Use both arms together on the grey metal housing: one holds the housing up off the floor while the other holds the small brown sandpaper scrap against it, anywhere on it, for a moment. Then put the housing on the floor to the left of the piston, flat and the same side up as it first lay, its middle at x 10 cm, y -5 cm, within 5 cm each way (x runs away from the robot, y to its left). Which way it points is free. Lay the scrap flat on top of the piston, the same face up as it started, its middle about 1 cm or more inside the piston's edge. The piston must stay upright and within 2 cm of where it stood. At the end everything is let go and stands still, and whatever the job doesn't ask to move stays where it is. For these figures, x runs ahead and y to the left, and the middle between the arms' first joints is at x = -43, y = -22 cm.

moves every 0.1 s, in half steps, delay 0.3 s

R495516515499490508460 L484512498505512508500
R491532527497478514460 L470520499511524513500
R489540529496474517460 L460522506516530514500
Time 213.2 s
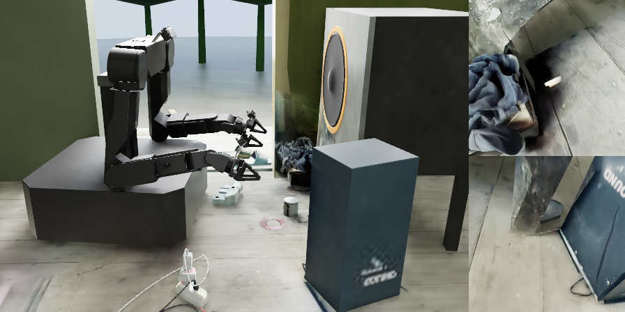C520 R520654618592537492503472404099e400648608 L532656732592539491478529407099e416647765

R489546527494476521469 L455522509516530514500
R489550531496476523485 L454520499514530515500
R493542531496474519500 L456520499514530515500
R495542527496474519500 L456520499516532514500
R495544527496476519500 L456522501516532516500
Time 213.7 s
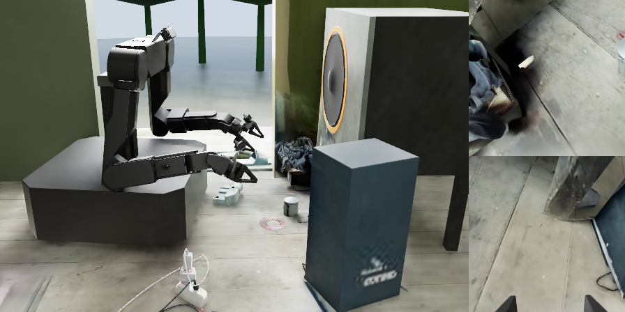C520 R517661626587548508525471408036e400646602 L525662731582552476455534417099e415643776

R495544529496476519500 L456522499514530517500
R493546529496476519500 L458520498514530515500
R493546525494476519500 L460522498514530515500
R493548525494476521500 L462522502514530515500
R495548525496476521500 L468522501514530515500
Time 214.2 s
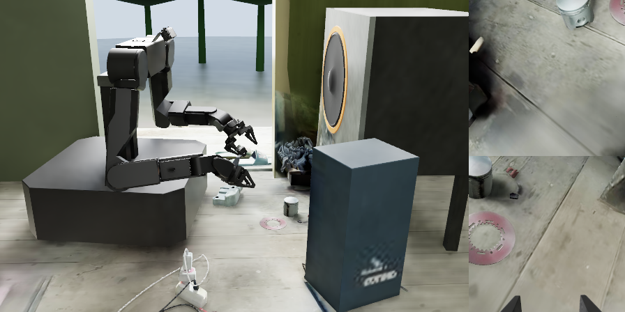C520 R514670635575561526550474418033e406643596 L514669730564567463429534438099e418635789

R496548523496476521500 L476522502514530515500
R498552516494476521500 L478530504514528517500
R498554516494476521500 L479534506514528517500
R501556512494476521500 L481536506514528517500
R499558510494476521500 L485540508516528516500
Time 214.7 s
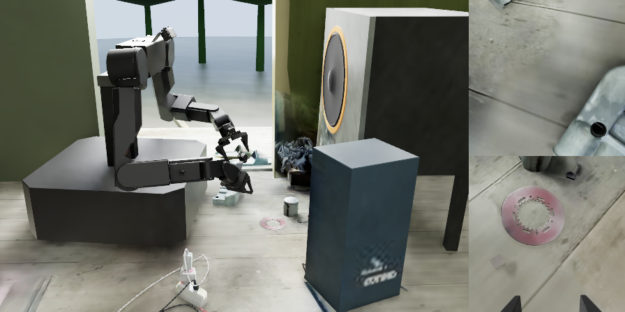C520 R512680643556573540572481433033e415641592 L502676728541580457410528466099e424629796

R502558504494478521500 L492542505514526517500
R503558506494478521500 L495542507514526517500
R504540500495488513500 L503528508509514509500
R506534501497490510500 L507526505509512507500
R499536510497486512500 L502528502509516509500
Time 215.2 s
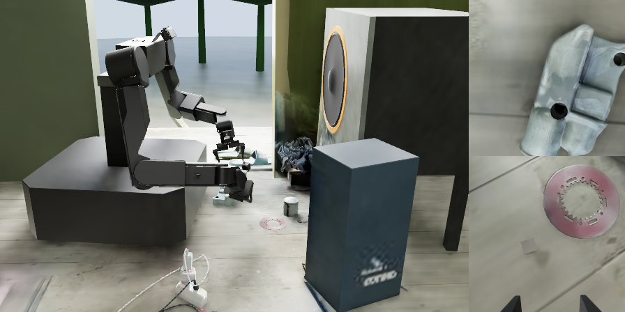C520 R511692647533582547588491453033e428638590 L495685727516590459401516495099e434626797

R507538507495486513500 L508528501509516509500
R507524507497492508500 L510516497505508506500
R504516502 L507514493503506506500
R500508502 L506514495503508506500
R500506504 L510516495503508506500
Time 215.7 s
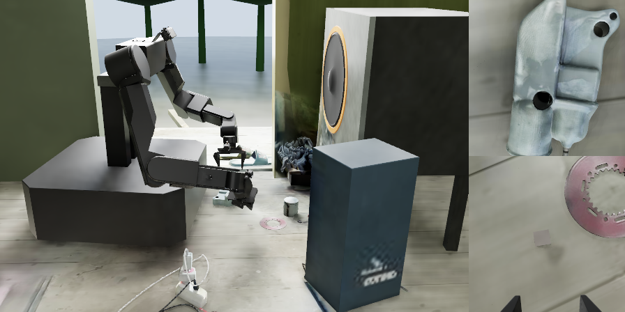C520 R511699648520585549593499464033e438635591 L494692728504594466401508511099e443625796

R501504506 L510514495503508506500
R501504506 L508516497505508506500
R503504506 L508514495504508504500
R503504506 L508508495
R503504506 L508502495
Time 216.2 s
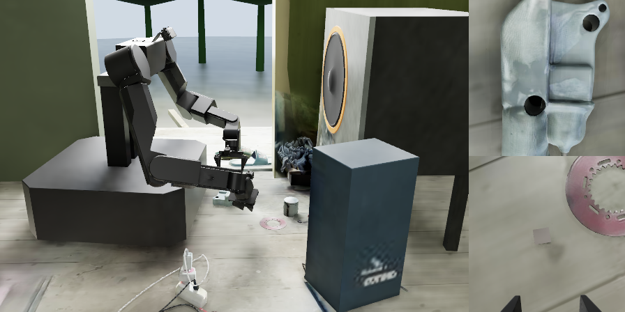C520 R511700648519586548593500464033e439635591 L494696728496595469402502519099e448626793

R500504504 L508500495
R502504504 L508500497
R503504506 L508500497
R503504506 L508498495
R500504504 L508498497
R503504506 L508498495
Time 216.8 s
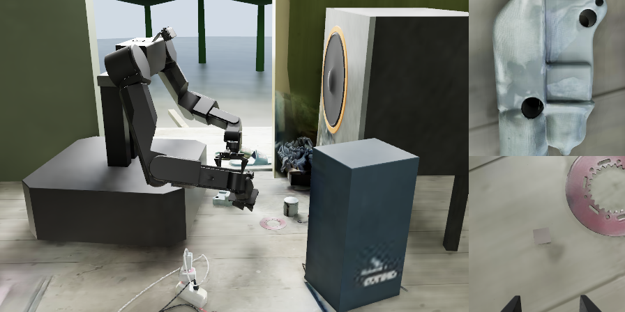C520 R511700648519586548593500464033e439635591 L494697728493596471403500522099e450626792

R503504506 L508498495
R502504504 L508498495
R501504506 L508498495
R503504506 L508498495
R503504506 L508498495
R503504506 L506498495
R502504504 L504498498
R501504506
R502502504
R502502504
R502502504
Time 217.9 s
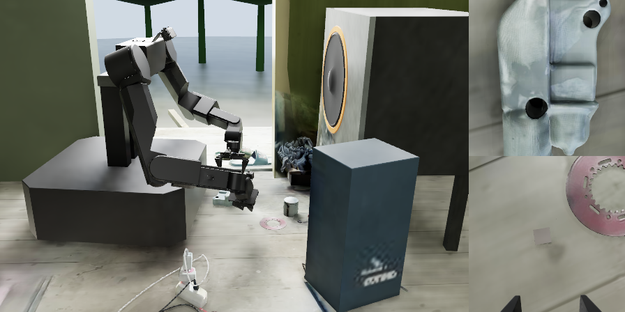C520 R511700648519586548593500464033e440635592 L495697728494596471402500522099e451626791

R504522516502494500500 L497512494
R507544527504488500500 L493522491
R506560536506486501500 L489532487
R505560534504488502500 L487532487
R502552522500492504500 L485528491
R502544516500494504500 L485526495
R503538512500494502500 L488524497
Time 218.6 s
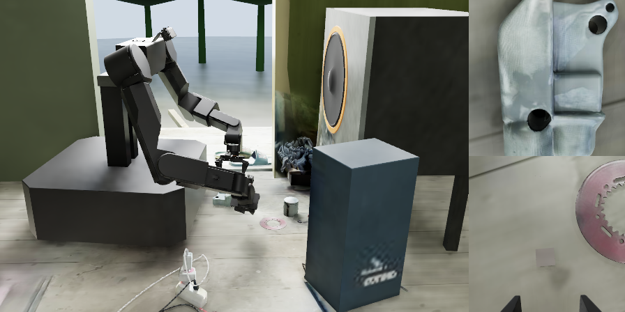C520 R512707653516583554596499472033e446634595 L495701726494595470403501522099e451627789

R501532510498494502500 L488520497
R501526508 L488518497
R503520506500498500500 L488514499
R503516506 L488514499
R502518502 L490514501
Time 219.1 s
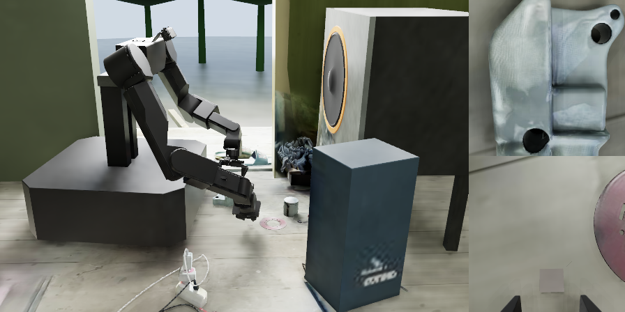C520 R513716657512582556598500478033e454632601 L494705724494595470403501522099e452629787

R503516506 L488516499
R503516508 L490516499
R503514508 L490514499
R502508502 L490510499
L492506501
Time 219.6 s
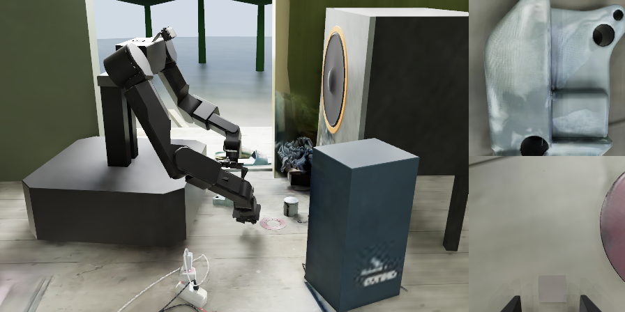C520 R513720658512581557598500479033e457632604 L494707723494595470403501522099e452629787

L492504501
L492504501
L492504501
L492504501
L492504501
L494504501
L496502500
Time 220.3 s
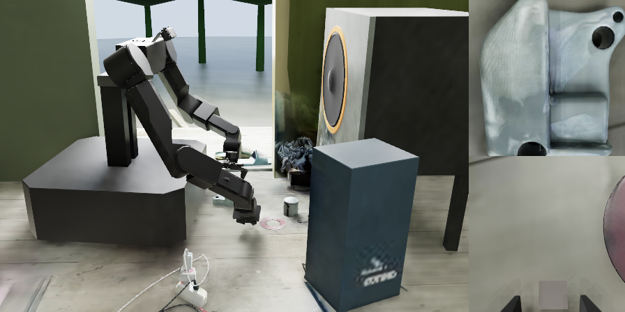C520 R513721659512582557598501479033e458632606 L493708723494595470403501522099e452629786

L494504501
L494502501
L494504501
L494502501
L494504501
L494504501
L494502501
L494502501
R503504508 L492518497
R504508516 L489532493
R503508514 L485542491
R501506508 L487538491
R499506494 L491532495500498504500
R497506492 L494524497
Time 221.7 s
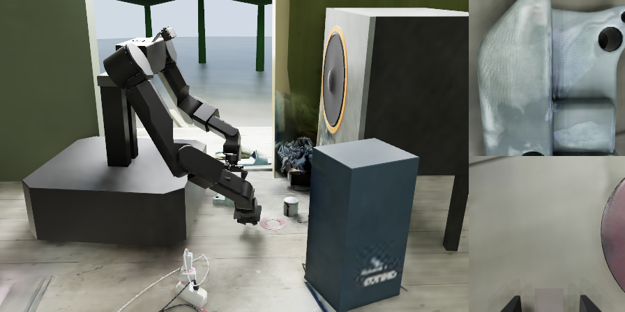C520 R514722661512582556598500479033e459631607 L493711722495595470403502522099e452630785

R498504496 L498520498
R498504498 L500518498
R500504498 L502516498
R500504500 L504512498
R500504500 L506506499
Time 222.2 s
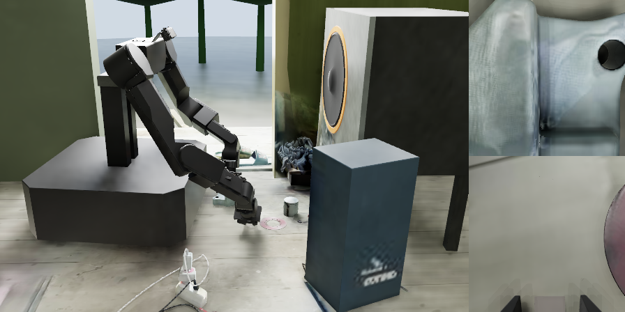C520 R514723661512582556598500479033e460631609 L491718721493595470402500522099e453632782

R498508500 L508500499
R496510500 L510498501502500498471
R494510503 L510498499502500498471
R492510503 L506498499500500500481
R492510503 L506498499500500500481
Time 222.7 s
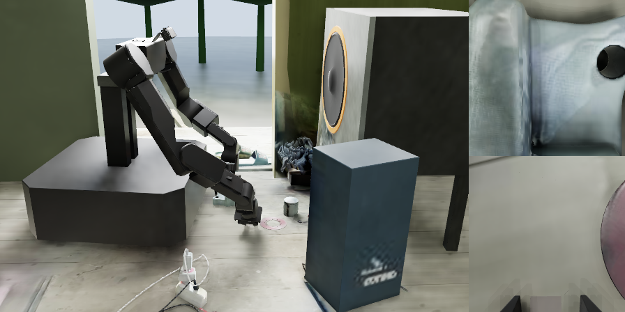C520 R515723661512581557598500479033e461631610 L491720720493595470402499521094e453633780

R492510503 L506498499500500500481
R490510503 L506498499
R490510503 L506498499
R490510503 L506498499
R490510501 L506498499
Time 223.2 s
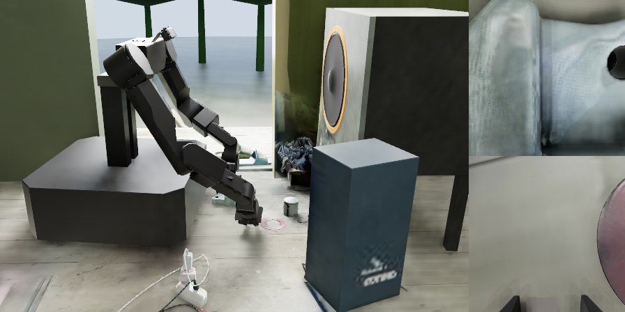C520 R515723661512581557598500479034e462630610 L491720720493595470402500521089e453633780

R490510503 L504498500
R490510503
R490510503
R490510501
R490510503
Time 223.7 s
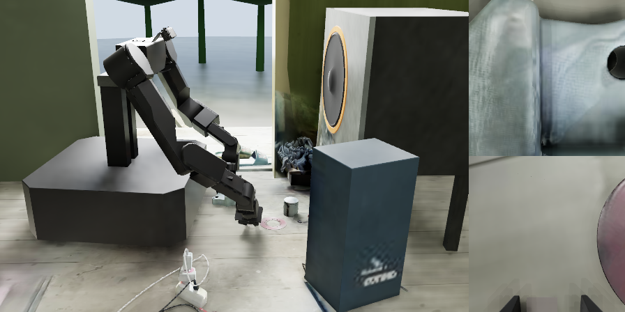C520 R515723661512581557598500479034e462630610 L491720720493595470402499521089e454633780

R490510503
R490510503498500502495
R490510503498500502495
R490508501498500502495
R490504499500502500495
R490504499500502502495
R488506499500500502495e496504504
R488506501502500502495
R490504499502502502495
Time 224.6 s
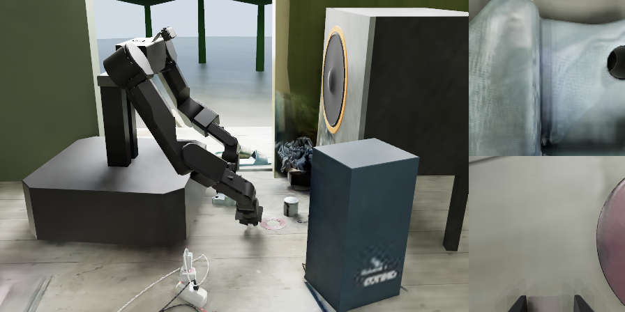C520 R515723661512582556598500480025e462630610 L491720720493595470402499521089e454633780

R490506497502502502495
R490506497502502502495
R490506497500502502495
R487506495500502502495
R488506497502502502495
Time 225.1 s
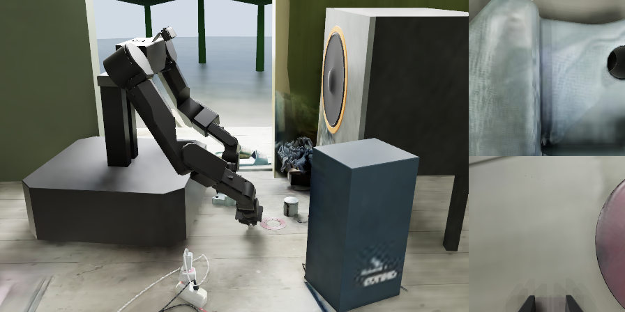C520 R516723661512582556598499480017e462630610 L491720720493595470402499521089e454633780

R488506499502500502509e498504504
R488506499e498504504
R488506497
R490506497
R490506499
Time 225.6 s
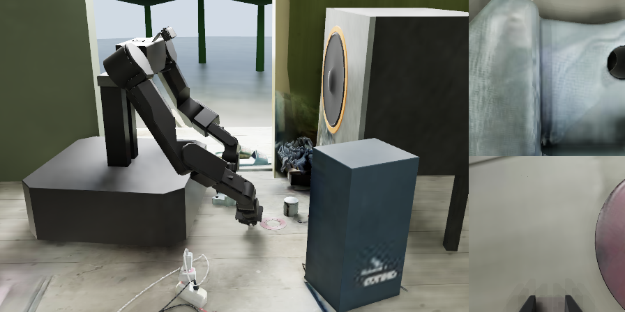C520 R515723661512582556598499480016e462631610 L491720720493595470402499521089e454633780

R490506497
R489506495
R489506495
R490506497
R490506497
R489506495
R489506495
R489506495
R490506499
R490484499502500502500 L500476500
R490464499506498501500 L500452500
R496440502522494496500 L509416487496514496490
R509424505531490493500 L510396485494526497490
R511418511533488493500 L537396472493534495490
R511420513531486493500 L574398458493534491490
R516426514527488493500 L585422451495530492490
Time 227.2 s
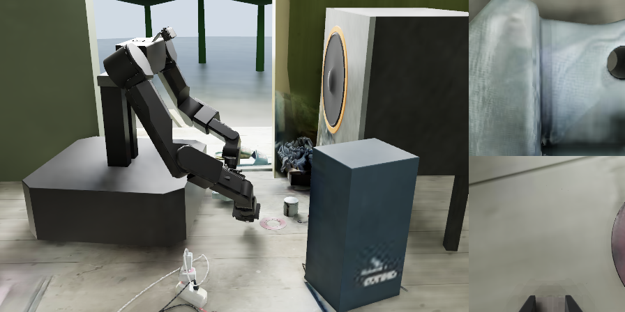C520 R512717661508577563598503483016e459631605 L490711720489596473404496527090e455631782

R517434510521488492500 L571450444496528496490e603448461
R511442511519490494500 L549480447498526500490e598446456
R506440517523488494500 L547488467502524502490
R507436527527486493500 L556488476504522500490
R508456519516490494500 L540488476502514500490
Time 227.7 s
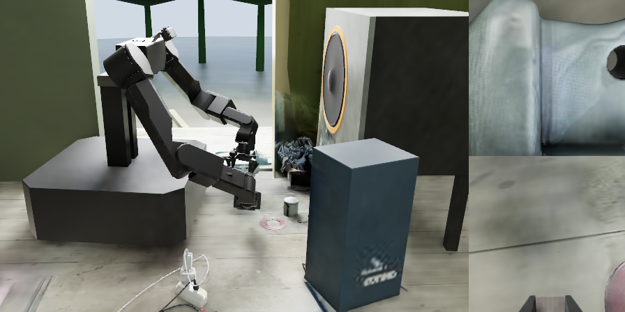C520 R511702665503557582600505493016e459627599 L505693712485595473414501552089e472621778

R509468525514492495500 L516492482
R504470540519490494500 L493502493e514484497
R504476540517488494500 L490504497e512482501
R507482531510492497500 L499500506
R508494519 L511494505
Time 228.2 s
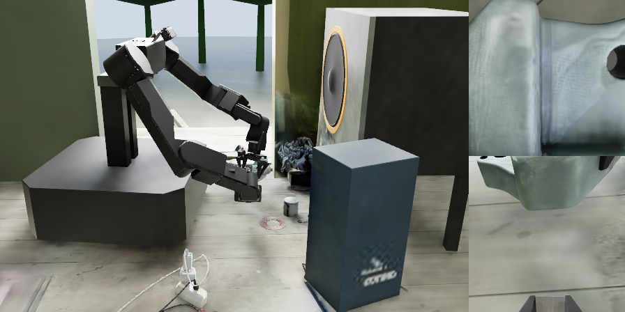C520 R510692670498540592600503501016e462625599 L514690707482596476421500561089e486612770

R508496515502500498500 L508494503
R508494519 L504498504
R504496524 L502498504
R504496524502498500500 L502498504e510482503
R504496520 L502498504e512478503
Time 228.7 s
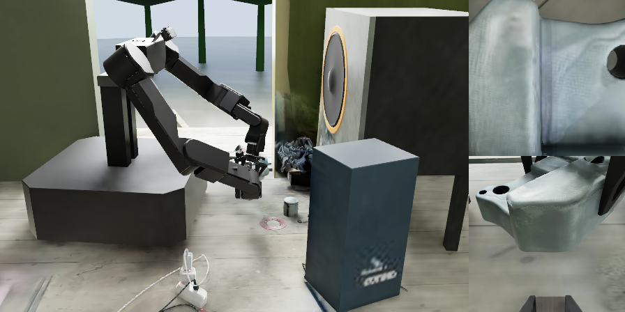C520 R510689676494533594600501506016e465625602 L513691706481595477422499563089e488610769

R504498518502500500500 L505496510
R505494514 L507498509
R505496510 L503498506
R505496506 L505496506
R505496506 L505496506
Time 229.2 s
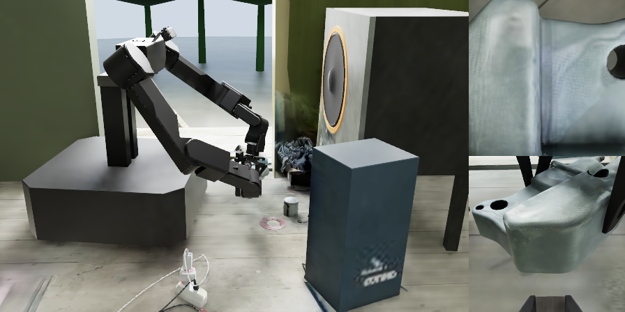C520 R510689681493531595600501507016e465625605 L513691706481595477422499563089e489608769

R505496506 L505496506
R505496506 L505496506
R505496506 L505496506
R504498504 L504498504
hold
R504498498
R504498500
R504496500
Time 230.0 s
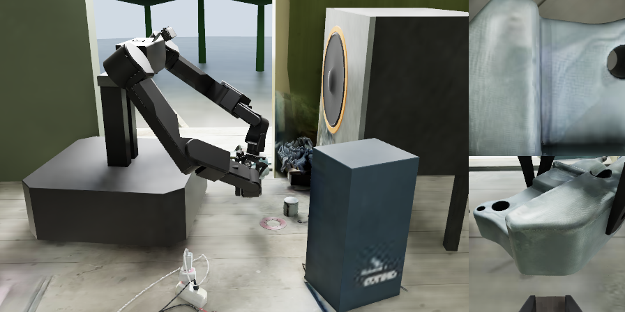C520 R510689682493531595600501507016e466625606 L513691706481595477422499563089e490607770

R504496500
R504496500
R504496500
R504496500
R504496500
R505496510
R506496521
R506496521
R504496522
R505500514
R507500511
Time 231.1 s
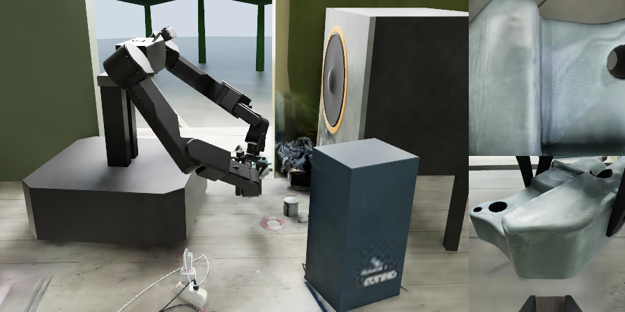C520 R510689684493532595600501507016e466626607 L513691706481595477422500563090e490607770

R505498514
R504498516
R505496514
R503496514
R503498512
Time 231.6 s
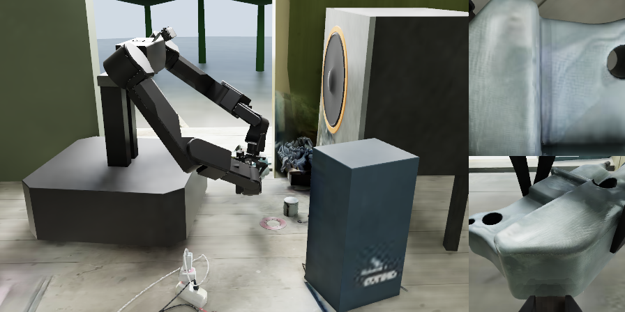C520 R510689687493532595600501507016e467626610 L513691706481595477422499563090e490607770

R503498508
R503498506
R502496504
R500496504
R500496504
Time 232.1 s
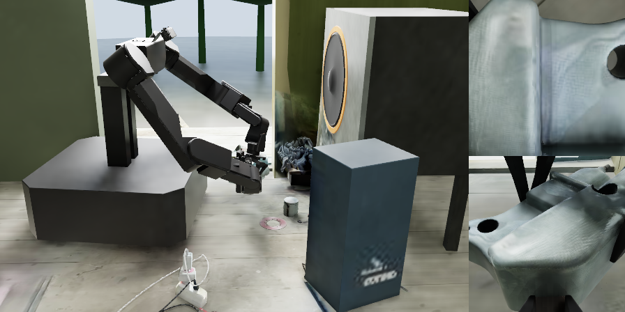C520 R511689689493532594600501507016e467627611 L513691707481595477422499562090e490607770

R500496504
R500496504
R500496504
R500498504
R500498504
R500498504
hold
R500498504
R500498504
R500498504
R500498504
R500498504
R500498504
R500498504
R499498506
R499498506
R499496506
R499496506
R499496506
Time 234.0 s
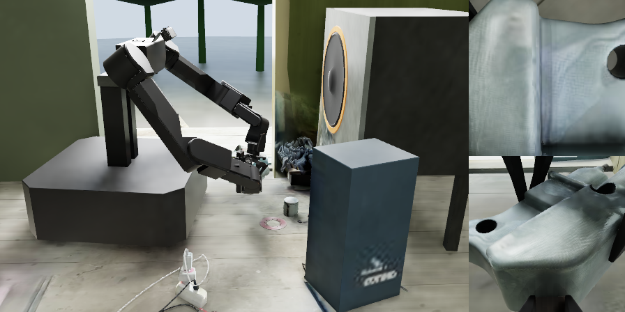C520 R511689690493532594600501507016e467627611 L513691707481595477422499562090e490607770

R499496506
R499496506
R499496506
R499498492
R500498476
R502502462498502500500 L512500503500494500490
R505506449494508501500 L527504509500490500490
R510506443492514501500 L531504511500476500490e502496502
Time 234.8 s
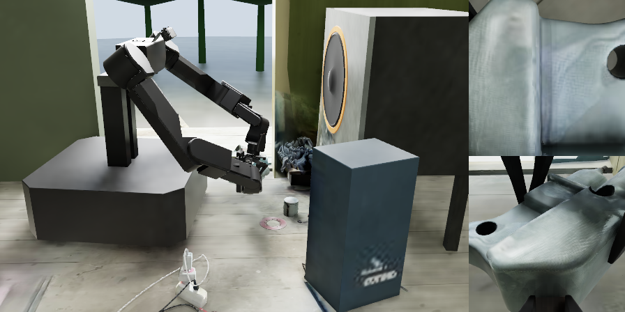C520 R511689690493531595600501506016e467627611 L513691707481596477422499562090e490607770

R508504445492518503500 L532506515502464500490e489508511
R501508456490518505500 L524506514500462502490
R504504459492516503500 L515512512498458504490
R510500461492516503500 L502526522501460506490
R516502460492518503500 L498528524501460508490
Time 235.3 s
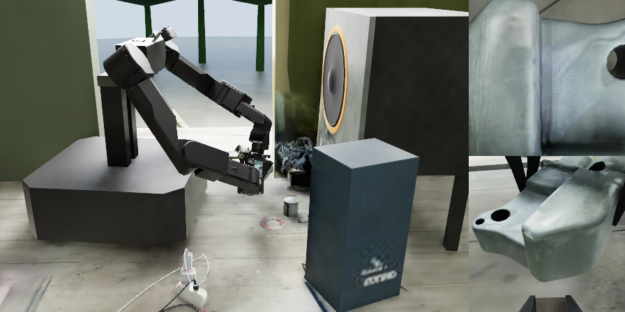C520 R514688682503535594600503496016e463627605 L521689707488596473412502548090e489608770

R516502462492518503500 L504522524501458506490
R516504464490518503500 L510518519500460504490
R519502466492518501500 L508516517500460504490
R521502468492518503500 L506518516501460506490
R521504470490518503500 L502520516501462506490
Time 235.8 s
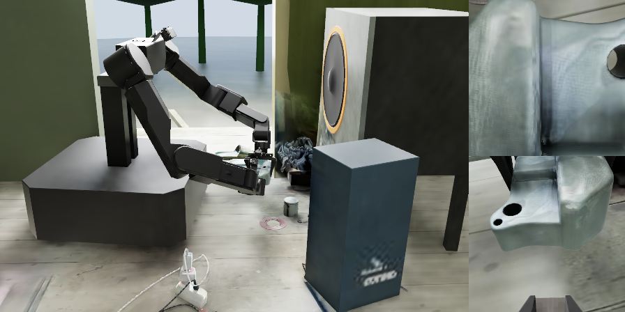C520 R519688677515541590598506481016e457631602 L527691708498595470401502513090e483613773

R523502473490518503500 L502520516500462504490
R520500480492518503500 L501518510498462504490
R522500484492518503500 L500514502496464504490
R519498492494516503500 L502510496496466502490
R521496494494516503500 L503506494496466502490
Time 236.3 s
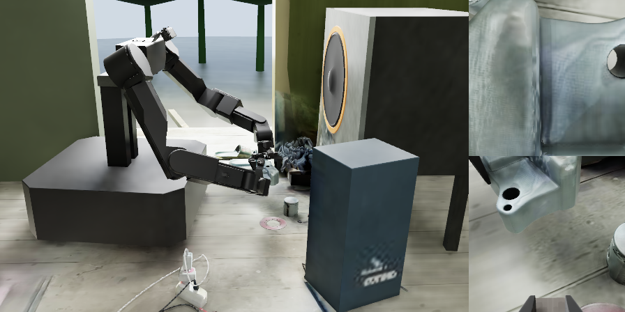C520 R527688672529549583593506464016e453633601 L534692713509596472403502475089e478618775

R523496492494516503500 L502504484494468503490
R523498490494516501500 L502506478494468501490
R523500490492516503500 L502506480494466501490
R521500492492516503500 L500506484494466503490
R521498492494516503500 L502508484496468502490
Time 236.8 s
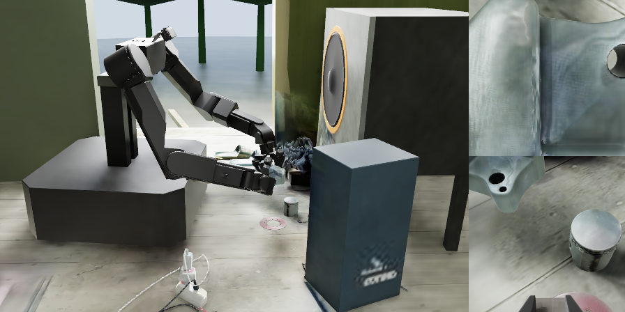C520 R534687669540555574586506449016e451635604 L540694718518596478418502442089e473623775

R521498492494516503500 L504508483496468502490
R523498490492516503500 L504512483496466500490e480532464
R521498490492516503500 L503518490496464502490e480532462
R525496489492516503500 L497526492496464504490
R525496489492516501500 L498530496498464504490
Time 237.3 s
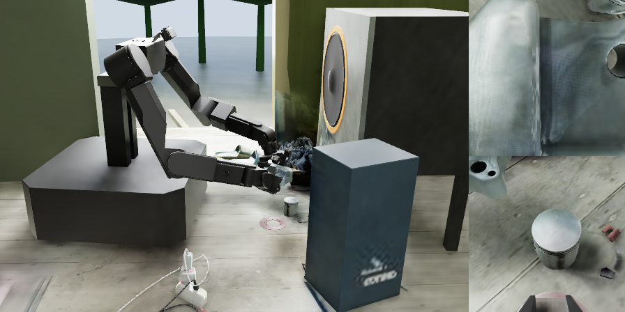C520 R542687667549561563577505436016e451637607 L545693718526595484443502418089e471628770

R529496489492518501500 L498532498498464504490
R529496487490516503500 L500532496498464504490
R531494487490516501500 L499546494501470506490
R536490482490516501500 L501556494500476504490
R523494486492510501500 L503566494500488504490
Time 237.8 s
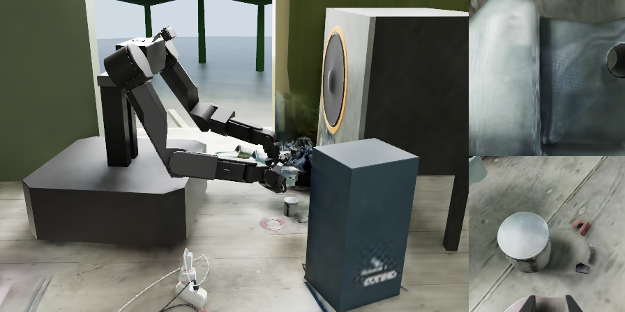C520 R548687666556566551565504424016e452638612 L550696719531595493475501403089e469633761

R511500487494502499500 L502564500
R501508486 L498556502
R498508482 L496536496
R498510482 L495528490
R500508482 L501524486
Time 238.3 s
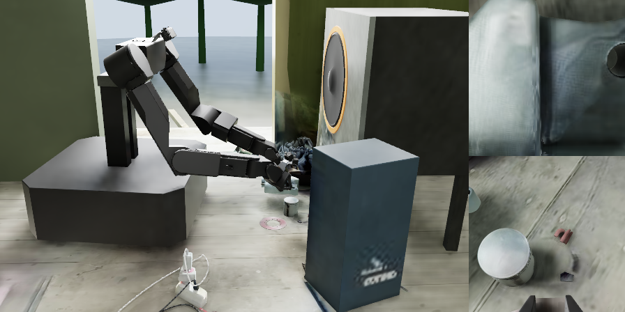C520 R553685666559567544558502419016e454638616 L552709720532595497489501401089e472634752

R500508482 L501522488
R500508482 L499520490
R500508482 L497520492
R500508482 L497512490
R501506488 L499508488
